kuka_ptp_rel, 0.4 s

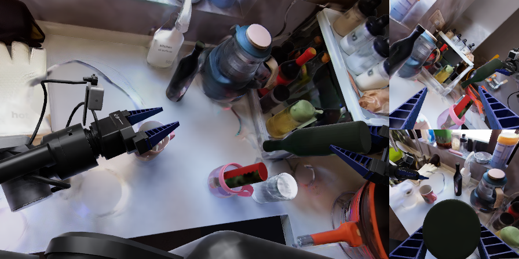R joints -3 -79 -24 -129 -121 58 -120, 340 -161 351, 37 80 -48, 90 -43 -2, 64. L joints 3 76 -45 -111 38 -52 37, 318 170 220, 65 -74 18, -60 -35 72, 88. Camera 63 243 709, 44 -25 -86, 19 -91 36

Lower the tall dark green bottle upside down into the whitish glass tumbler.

R: PTP_REL {A1 1.94, A2 -8.49, A3 -7.33, A4 0.82, A5 -3.04, A6 14.40, A7 0.71}
R: GRIP(23.1)
L: PTP_REL {A1 -14.99, A2 -4.43, A3 -0.45, A4 20.50, A5 -16.34, A6 6.14, A7 3.38}
L: GRIP(79.9)
